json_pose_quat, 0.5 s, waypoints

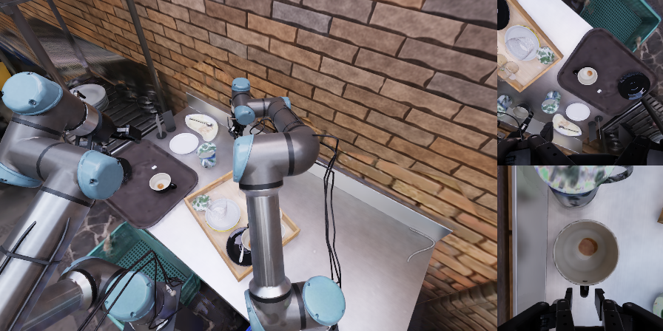R 755 8 71, 5 7 -100, -83 56 0, 34. L 370 317 432, 49 -2 -87, 1 100 -2, 88. Camera -129 -56 958, 62 1 -79, 2 -100 1
{"right": {"position": [0.755, 0.008, 0.071], "rotation": [0.039, -0.468, 0.882, 0.019], "gripper": 0.034}, "left": {"position": [0.370, 0.317, 0.432], "rotation": [0.251, 0.001, 0.968, -0.010], "gripper": 0.088}}

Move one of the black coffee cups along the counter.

{"right": {"position": [0.756, 0.010, 0.042], "rotation": [0.039, -0.469, 0.882, 0.020], "gripper": 0.000}}
